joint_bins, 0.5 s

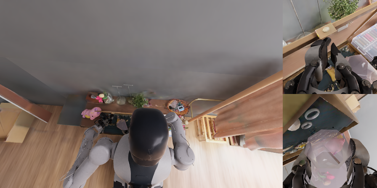R joints -14 -89 -42 -91 -158 -14 10, 194 198 64, 1 78 -63, -79 40 47, 63. L joints 138 -56 -116 -119 61 -36 10, 296 307 241, 80 -55 -25, -57 -82 0, 0. Camera 19 18 1316, 45 3 -89, 9 -100 1

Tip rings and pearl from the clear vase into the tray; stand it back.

111 165 189 122 133 129 42 48 128 128 128 128 128 128 128 0
